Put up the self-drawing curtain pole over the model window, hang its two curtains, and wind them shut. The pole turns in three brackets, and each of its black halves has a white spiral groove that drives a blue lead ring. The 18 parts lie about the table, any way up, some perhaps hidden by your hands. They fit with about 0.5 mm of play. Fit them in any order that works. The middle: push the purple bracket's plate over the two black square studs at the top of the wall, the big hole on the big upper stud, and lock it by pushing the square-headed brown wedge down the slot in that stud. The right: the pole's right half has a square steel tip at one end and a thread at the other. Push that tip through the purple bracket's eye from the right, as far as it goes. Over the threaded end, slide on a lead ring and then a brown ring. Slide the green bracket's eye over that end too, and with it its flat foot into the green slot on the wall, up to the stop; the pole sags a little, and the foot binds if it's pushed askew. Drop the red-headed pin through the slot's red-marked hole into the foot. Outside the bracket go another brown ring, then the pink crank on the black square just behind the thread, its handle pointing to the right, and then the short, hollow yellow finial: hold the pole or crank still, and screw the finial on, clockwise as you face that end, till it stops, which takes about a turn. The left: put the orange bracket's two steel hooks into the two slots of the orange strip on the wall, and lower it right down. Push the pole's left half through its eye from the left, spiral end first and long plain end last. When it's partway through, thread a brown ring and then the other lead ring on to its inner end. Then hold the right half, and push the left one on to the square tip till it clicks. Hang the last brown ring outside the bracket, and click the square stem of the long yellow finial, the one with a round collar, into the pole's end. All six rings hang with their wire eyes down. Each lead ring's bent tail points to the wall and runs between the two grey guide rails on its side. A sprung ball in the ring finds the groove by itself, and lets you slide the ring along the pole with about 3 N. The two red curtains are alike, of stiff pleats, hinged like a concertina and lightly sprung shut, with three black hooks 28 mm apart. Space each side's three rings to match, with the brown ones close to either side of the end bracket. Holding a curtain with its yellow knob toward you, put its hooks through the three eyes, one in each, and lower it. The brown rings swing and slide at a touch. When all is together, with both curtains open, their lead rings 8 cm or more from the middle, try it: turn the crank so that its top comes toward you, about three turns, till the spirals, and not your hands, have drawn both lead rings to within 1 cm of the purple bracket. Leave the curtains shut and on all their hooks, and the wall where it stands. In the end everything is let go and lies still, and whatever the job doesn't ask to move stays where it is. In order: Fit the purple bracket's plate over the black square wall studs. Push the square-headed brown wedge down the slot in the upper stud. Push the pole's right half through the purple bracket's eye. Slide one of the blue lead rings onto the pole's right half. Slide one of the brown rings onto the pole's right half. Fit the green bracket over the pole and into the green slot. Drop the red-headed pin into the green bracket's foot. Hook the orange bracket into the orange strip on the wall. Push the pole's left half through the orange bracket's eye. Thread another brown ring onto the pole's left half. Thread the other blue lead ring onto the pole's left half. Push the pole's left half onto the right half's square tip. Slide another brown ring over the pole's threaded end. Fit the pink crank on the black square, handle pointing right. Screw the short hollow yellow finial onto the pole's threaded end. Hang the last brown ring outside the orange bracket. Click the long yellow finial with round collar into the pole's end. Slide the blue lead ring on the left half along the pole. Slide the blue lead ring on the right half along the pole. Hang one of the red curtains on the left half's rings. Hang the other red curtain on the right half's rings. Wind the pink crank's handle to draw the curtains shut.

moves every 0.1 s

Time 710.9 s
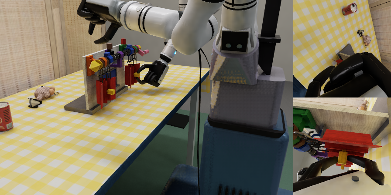C521 R490570519410489459485599507015e541467541 L465517421454581537451442565026e528462347

R501501499500500500505
hold
hold
hold
hold
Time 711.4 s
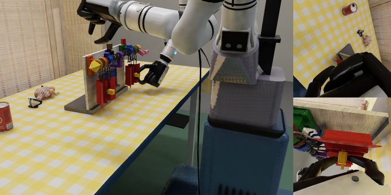C521 R490570519410489459485599506015e541467541 L465517421454581537451442565026e528462347

R502500500500500500515
R503500501500500500515
R502500501500500500509
hold
